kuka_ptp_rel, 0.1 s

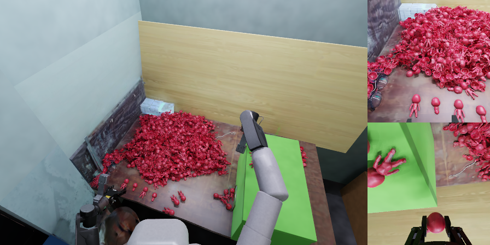R joints 116 32 -128 -34 -15 -52 55, 656 -454 407, 45 -31 -84, 56 83 -1, 29. L joints 8 19 -19 -116 2 54 -42, 463 320 177, 77 -22 -60, -27 -96 1, 70. Camera -57 -41 1235, 70 -3 -71, -5 -100 0

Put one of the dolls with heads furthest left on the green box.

R: PTP_REL {A1 -0.12, A2 0.03, A3 -0.01, A4 0.19, A5 -0.19, A6 -0.15, A7 -0.31}
R: GRIP(0.0)
